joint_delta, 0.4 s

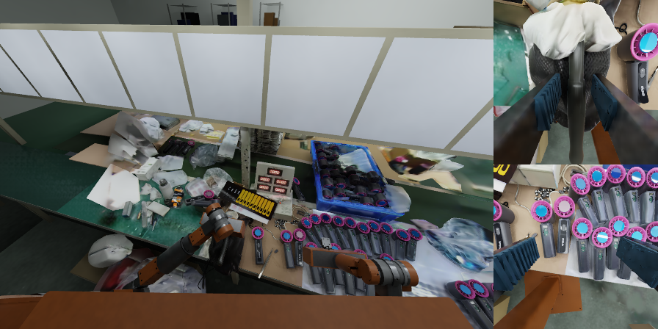R joints 91 -94 -93 -131 -7 105 3, 312 -265 161, 47 -3 -88, -7 -100 0, 88. L joints -103 -100 148 -104 4 109 -45, 409 85 114, 24 -6 -97, -22 -97 0, 32. Torso joints 261. Base. Camera 57 -1 821, 75 1 -66, 1 -100 0

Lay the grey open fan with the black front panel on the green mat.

L493493501488498526500499 B500500500
